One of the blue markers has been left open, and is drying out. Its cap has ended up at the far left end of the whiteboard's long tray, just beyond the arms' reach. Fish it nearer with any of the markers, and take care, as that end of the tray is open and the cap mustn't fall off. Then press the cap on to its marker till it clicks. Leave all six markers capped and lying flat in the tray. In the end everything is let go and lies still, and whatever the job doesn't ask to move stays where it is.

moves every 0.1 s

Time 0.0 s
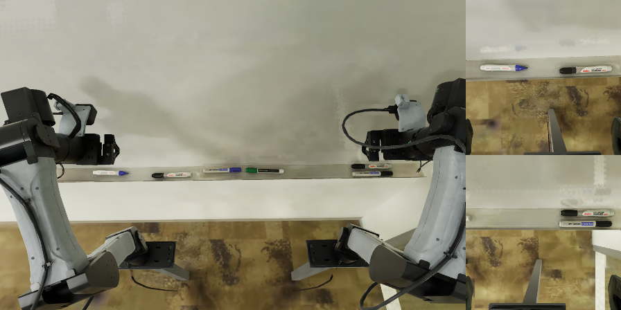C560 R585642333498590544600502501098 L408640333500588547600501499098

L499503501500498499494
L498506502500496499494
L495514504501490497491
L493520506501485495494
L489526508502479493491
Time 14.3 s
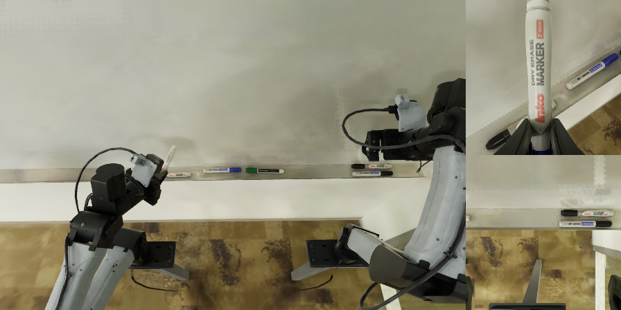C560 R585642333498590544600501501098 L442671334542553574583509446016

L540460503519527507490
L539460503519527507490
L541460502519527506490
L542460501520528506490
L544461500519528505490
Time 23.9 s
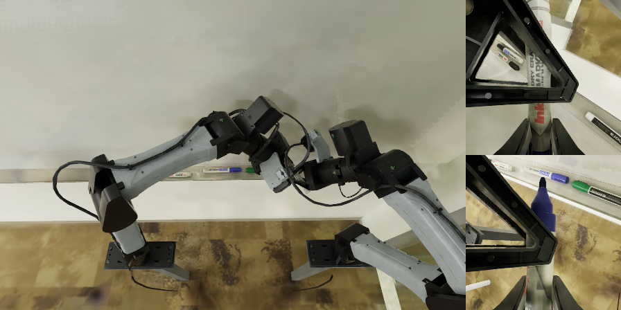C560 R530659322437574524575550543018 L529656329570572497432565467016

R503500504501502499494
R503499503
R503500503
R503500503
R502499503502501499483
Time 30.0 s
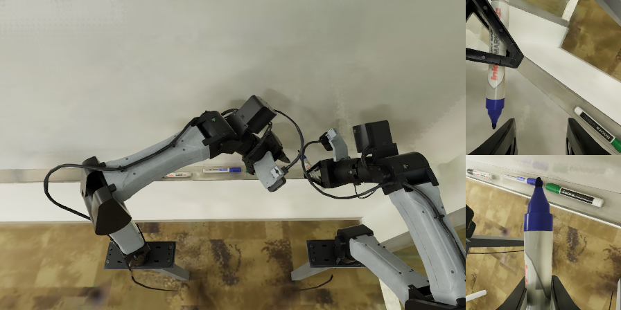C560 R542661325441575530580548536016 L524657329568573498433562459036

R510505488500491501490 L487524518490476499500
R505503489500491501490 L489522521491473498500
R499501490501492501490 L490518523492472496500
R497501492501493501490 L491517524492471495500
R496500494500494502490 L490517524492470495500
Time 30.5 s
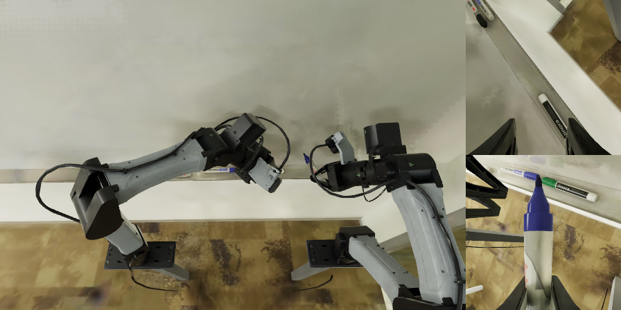C560 R545662323440575528579548540016 L518671333564576506444552435036

R496500495500495502490 L490518524492470495500
R496500495500496502490 L490519524492470494500
R496500496500496501490 L489519524493470494500
R496500496500497501490 L489519525493470494500
R496500496500497501490 L489519526493470494500
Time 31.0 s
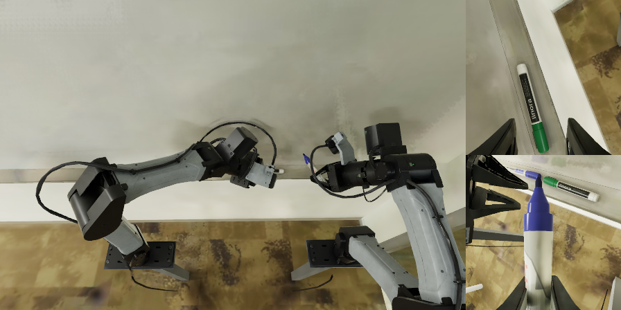C560 R545662323440575528578548541016 L512687338559578518472541413036

R497500496500497501490 L490517527494471494500
R497500496 L491517526494474494500
R497500496 L492516523495478495500
R497500496500497501490 L495511518497484496500
R497500496 L496511515498487498500
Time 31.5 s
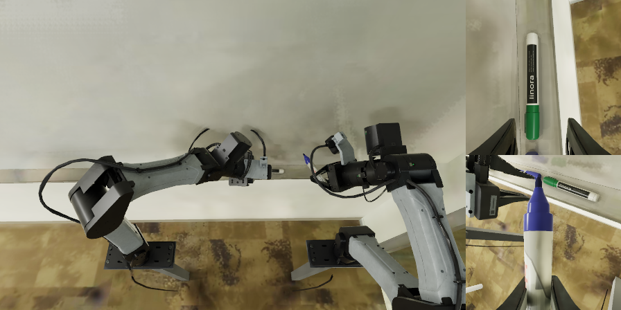C560 R545662323440575528578548541016 L508693343557578527497535406036

R497500496500497501490 L496510514498488498500
R497500496500497501490 L495512514498489499500
R497500496500497501490 L493513513498489499500
R497500496500497501490 L493512513498490499500
R497500496500497501490 L495510511499492499500
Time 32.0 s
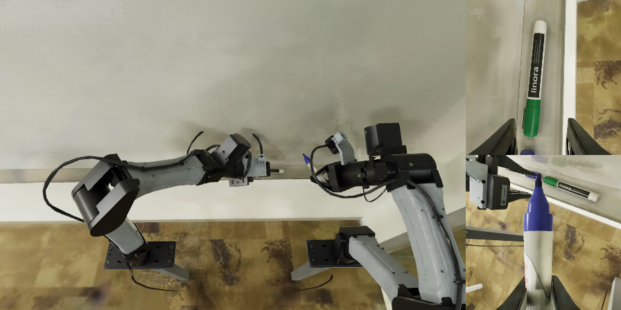C560 R545662323440575528578548541016 L507696345555578530507532405036

R497500497 L495509511499492499500
R497500497 L495509511499492500500
R497500497 L495509510499493500500
R497500497 L495507509500494500500
R497500497 L496505508500496500500
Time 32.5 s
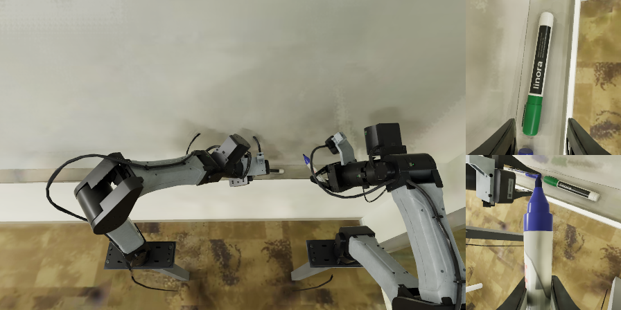C560 R545662323440575527578548541016 L506698346554578531512530405036

R497499497 L496504507501496500500
R497499497 L497503507501497500500
R497499497 L497503507501497500500
R497499497 L497503507
R497499497 L497503507
R498500498 L497503506
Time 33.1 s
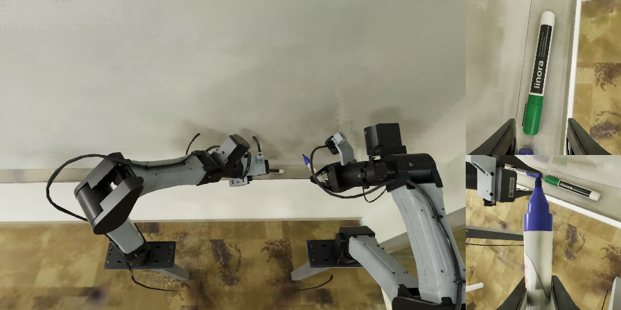C560 R545662322439575527577548541016 L506699346554578532512530405036

R498500498 L497503506
L497503507
L497503506
L497503507
L497503507
L497503507
L497503506
L497503506
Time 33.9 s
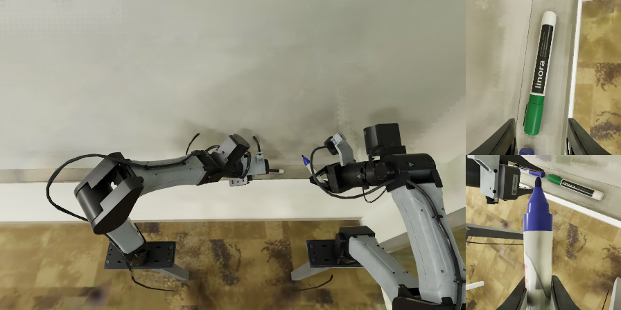C560 R545662322438574526577549542016 L506699347554578532513530405036

L497503505
L497503505
L497503504
L498503504
L499502502
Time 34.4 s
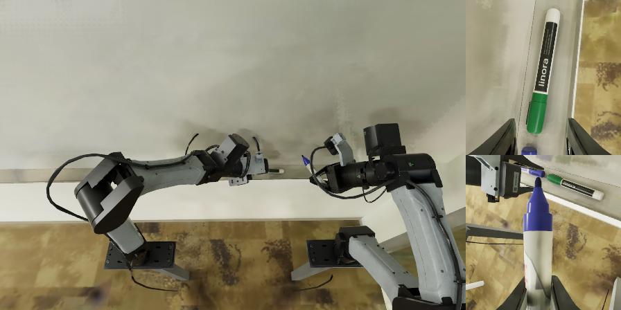C560 R545662322438574526577549542016 L506699347553578533514530406036

L499502502
L499502502
L499502502
L499502502
L499506504500499500505
L499509505500499500505
L498516508500498500500
L499519510
L500519510
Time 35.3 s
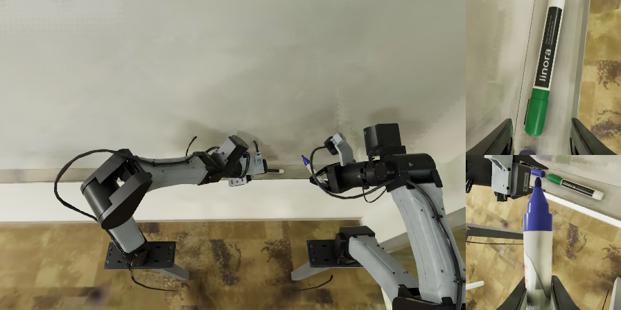C560 R545662322438574526577549542016 L505704349552579533515530406041

L501517509
L502514506
L503513504501500499500
L502511502
L499512499500501501500
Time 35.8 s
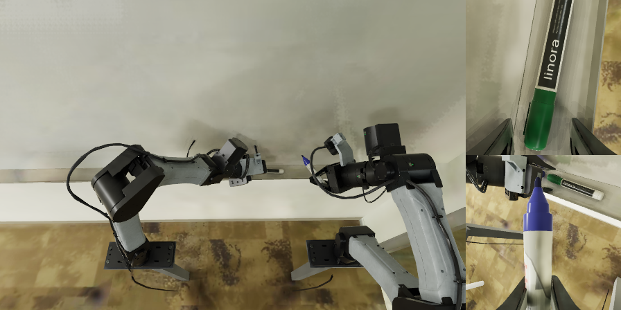C560 R545662322438574526576549542016 L505710352552578535517531406041

L496513496498501503500
L494514495497501504500
L492517493496501505500
L491519492496501506500
L490520490495501506500
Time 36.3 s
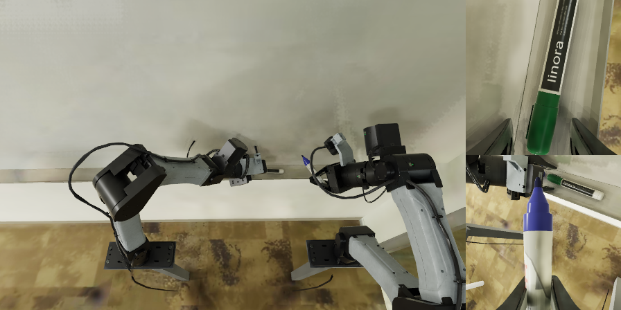C560 R545662322438574526576549542016 L506710353553577536518531407041

L490521490495501506494
L490520490495501506494
L490520491495501507488
L490519492496501507491
L489519492496501507495
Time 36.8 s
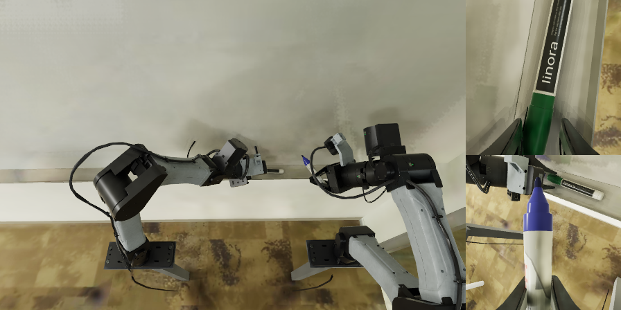C560 R545662322438574526576549542016 L506710352554577534517530406027

L489518492496501507500
L489518492496501507500
L489518492496501507500
L489518493496501507492
L489518493496500507492
L489517493497500507500
L489517494497500507500
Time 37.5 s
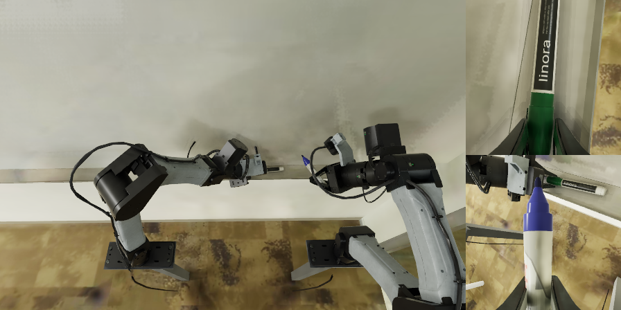C560 R545662322438574526576549542016 L506711352554577534517530406020

L489517494497500507500
L489517494497500507500
L489517494497500507495
L489517494497500507495
L489516494497500507500
L489517494497500507500
L490515495497500506500
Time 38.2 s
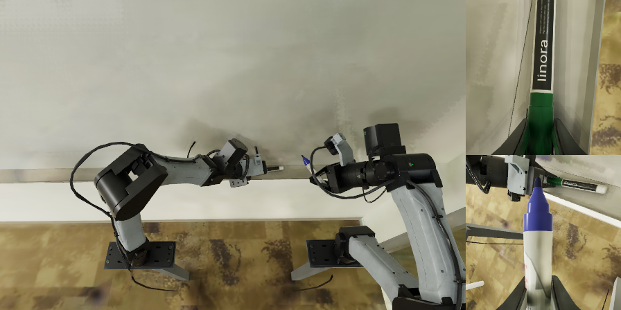C560 R545662322438574526576549542016 L506711352554577534517529406018

L490515494497500506482
L490515495497500506482
L489515494497500506484
L489515494497500506484
L490515494497500506484
L490515494497500506490
L489515494497500506490
L490515494497500506490
L490515494497500506490
L489515494497500506490
L489515494497500506490
L490515494497500506490
L490515494497500506490
L490515494497500506490
L489515494497500506490
L490510493497500506490
L491506493497500506490
L493492491498500505490
L496479489499500504490
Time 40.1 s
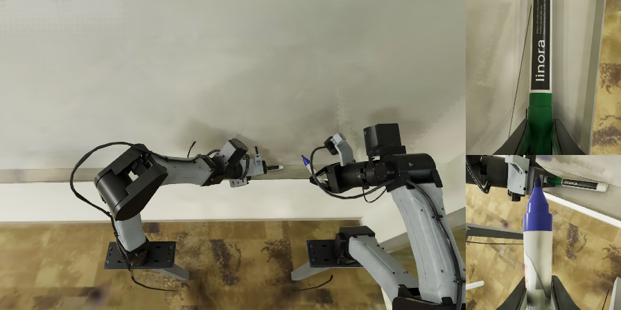C560 R545662322438574526576549542016 L505711351553578533516529406017

L495467488500500503490
L498455489501499500490
L489454492501498498490
L482453496502497496490
L472460498502497496490
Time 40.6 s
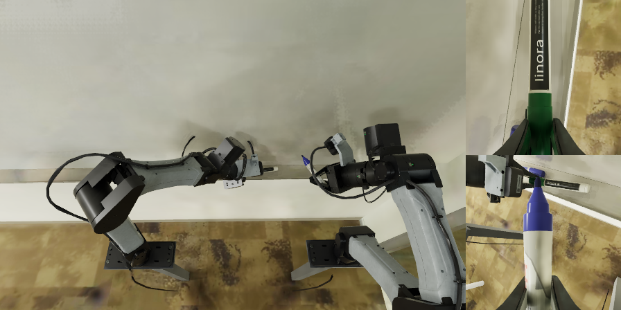C560 R545662322438574526576549542016 L499702347548582533516528405016

L463471497501496498490
L458480496500496500490
L473483496
L474482496501500498490
L472481496501500498490
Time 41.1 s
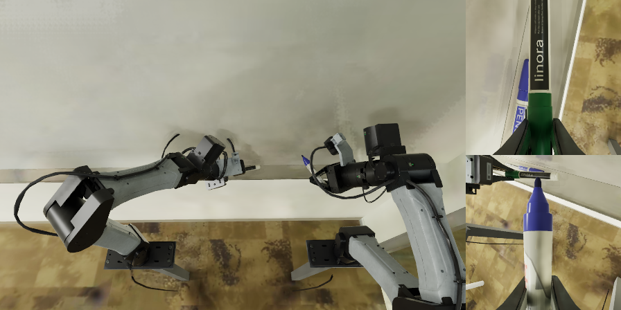C560 R545662322438574526576549542016 L483700345542584534522527406016

L463480495501499498490
L474480496501501497490
L475481495501501498490
L472484493501501499490
L464485492500500499490
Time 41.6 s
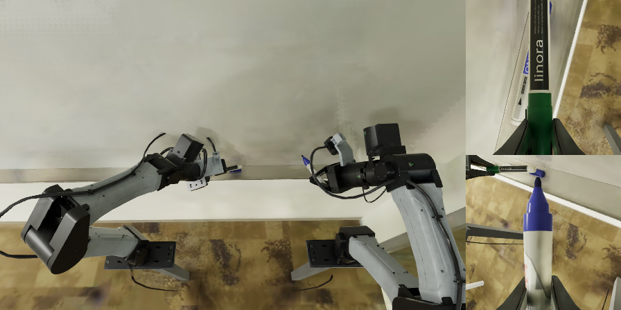C560 R545662322438574526576549542016 L468698343537586534527525407016

L473484493
L474484493501501499490
L472486492501501499490
L463486492501499500490
L473487493
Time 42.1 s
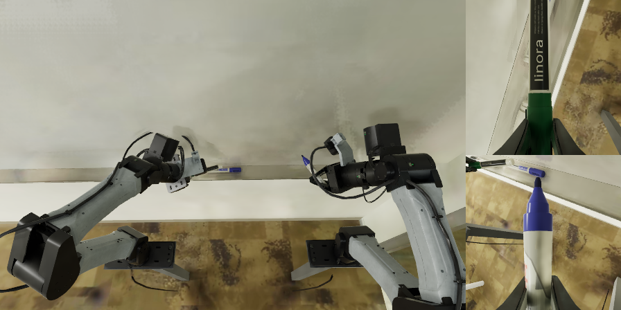C560 R545662322438574526576549542016 L453695341531588536533525409016

L474487492501501500490
L472489491501501500490
L463488491501499500490
L474488492
L475489491502501500490
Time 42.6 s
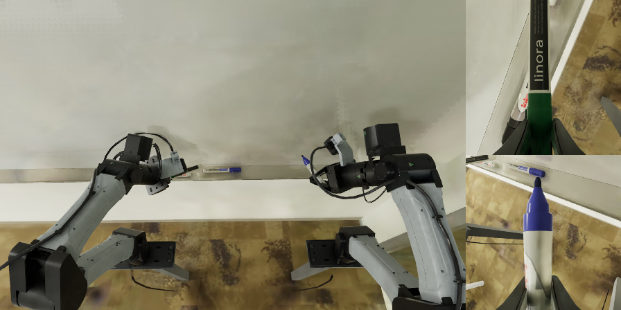C560 R545662322438574526576549542016 L438694339525590536539525411016

L473490491502501500490
L466489491502499501490
L475489493503501500490
L477489493503502500490
L474488494504501500490
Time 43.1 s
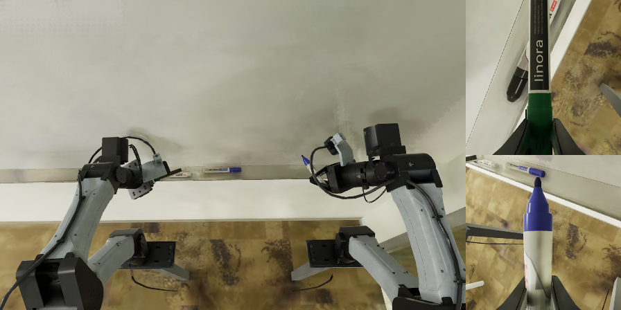C560 R545662322438574526576549542016 L423694336518592535545524414016

L466486495505499501490
L477485498506501501490
L478484499507502501490
L474482501508501502490
L465480502508498502490
